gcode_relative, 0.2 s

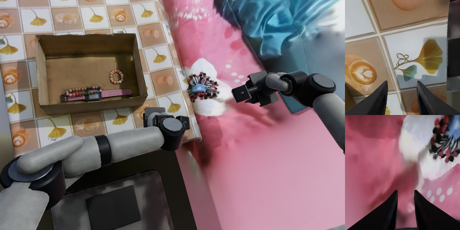R 349 -483 175, 0 1 -100, 100 7 0, 21. L 336 -169 43, 1 0 -100, -98 20 -1, 35. Camera 213 5 798, 19 -32 -93, -26 -93 27

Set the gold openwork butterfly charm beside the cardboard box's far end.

T1 G91 G1 X0.0 Y0.0 Z0.0 A0.0 B0.0 C0.0 S20.7
T2 G91 G1 X-2.1 Y-6.5 Z-4.8 A0.0 B0.2 C-0.1 S35.5
